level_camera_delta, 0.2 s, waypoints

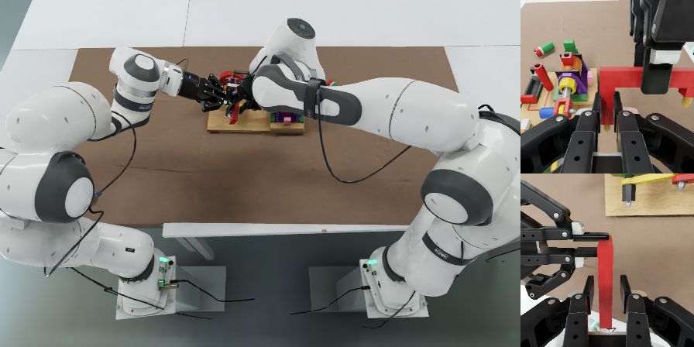R -88 801 590, -50 87 4, 86 50 -5, 32. L -109 821 631, 87 49 -5, -6 1 -100, 14. Camera 1049, -2 91 42, 100 2 0

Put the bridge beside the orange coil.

R501499499500500500499 L500500500500500500486
